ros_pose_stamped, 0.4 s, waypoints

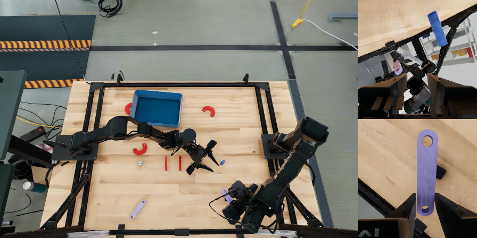R -258 -217 79, -2 31 -95, 56 -79 -27, 21. L -104 -148 79, -63 -76 -14, 67 -63 40, 32. Camera -289 18 1036, 40 -1 -92, -1 -100 1
right_pose: {position: {x: -0.2584, y: -0.2170, z: 0.0792}, orientation: {x: -0.945, y: -0.288, z: -0.036, w: 0.153}}
right_gripper: {position: 0.0209}
left_pose: {position: {x: -0.1041, y: -0.1484, z: 0.0791}, orientation: {x: 0.736, y: 0.175, z: -0.523, w: 0.393}}
left_gripper: {position: 0.0315}

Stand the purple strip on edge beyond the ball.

right_pose: {position: {x: -0.2448, y: -0.1985, z: 0.0877}, orientation: {x: -0.853, y: -0.476, z: -0.053, w: 0.207}}
right_gripper: {position: 0.0000}
left_pose: {position: {x: -0.1351, y: -0.1351, z: 0.0940}, orientation: {x: 0.751, y: 0.086, z: -0.468, w: 0.458}}
left_gripper: {position: 0.0320}
